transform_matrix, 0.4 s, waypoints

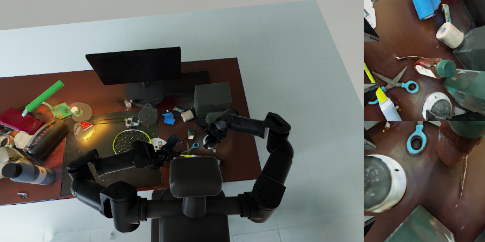R 348 -152 56, -1 0 -100, 71 -71 -1, 88. L 295 69 132, 43 -36 -83, -64 -77 0, 58. Camera 28 37 1344, 33 -1 -94, -4 -100 0
right matrix: 0.709 0.705 -0.005 0.348 0.705 -0.709 0.004 -0.152 -0.001 -0.006 -1.000 0.056; gripper: 0.088
left matrix: 0.636 -0.641 0.430 0.295 -0.529 -0.768 -0.362 0.069 0.562 0.002 -0.827 0.132; gripper: 0.058

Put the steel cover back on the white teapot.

right matrix: 0.709 0.705 -0.004 0.337 0.705 -0.709 0.005 -0.163 0.001 -0.006 -1.000 0.101
left matrix: 0.635 -0.642 0.429 0.295 -0.531 -0.767 -0.361 0.069 0.561 0.002 -0.828 0.132; gripper: 0.060
